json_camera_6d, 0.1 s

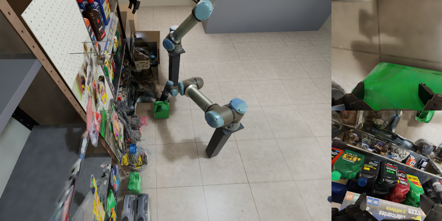R -273 -789 1393, -45 66 60, 41 75 -52, 88. L -62 -44 2010, -35 80 49, 93 21 32, 87. Camera 1128, 0 -57 -82
{"right": {"position": [-0.273, -0.789, 1.393], "rotation": [0.795, -0.008, 0.607, 0.407, 0.749, -0.523], "gripper": 0.088}, "left": {"position": [-0.062, -0.044, 2.010], "rotation": [-0.151, -0.565, 0.811, 0.926, 0.207, 0.317], "gripper": 0.087}}

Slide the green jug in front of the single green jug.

{"right": {"position": [-0.273, -0.789, 1.393], "rotation": [0.795, -0.008, 0.607, 0.407, 0.749, -0.523], "gripper": 0.088}, "left": {"position": [-0.065, -0.028, 1.997], "rotation": [-0.164, -0.556, 0.815, 0.937, 0.169, 0.304], "gripper": 0.088}}
